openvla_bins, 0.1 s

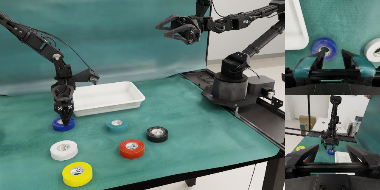R 68 -213 923, -95 13 -29, -32 -50 81, 69. L -256 80 934, 3 92 40, 29 38 -88, 45. Camera 480, -1 -92 -39

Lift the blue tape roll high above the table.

128 128 128 128 128 128 255 128 131 129 128 128 128 160
